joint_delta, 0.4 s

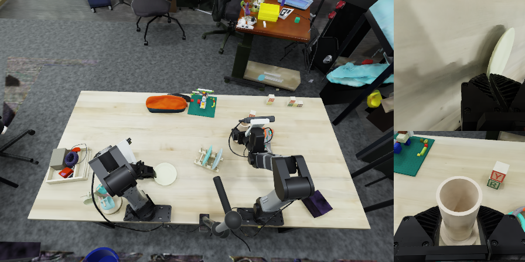R joints 8 89 29 35 0 0, 422 -189 94, 89 12 -43, 14 -99 0, 52. L joints 41 93 40 -64 36 43, 171 248 34, 12 -68 -72, 8 -72 69, 5. Camera -176 46 1004, 53 0 -85, 3 -100 2

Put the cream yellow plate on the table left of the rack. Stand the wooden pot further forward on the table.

R500500500500501501533 L503524475511503509495
